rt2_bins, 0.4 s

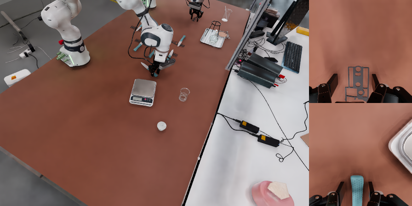R 527 -360 16, -9 -5 -99, -41 -91 8, 47. L 506 561 8, 4 -1 -100, -98 17 -4, 66. Camera 866 -1163 848, -21 55 -81, 88 46 8

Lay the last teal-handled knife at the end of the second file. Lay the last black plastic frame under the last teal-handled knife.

0 128 128 128 128 128 128 248 128 128 128 128 128 128 194
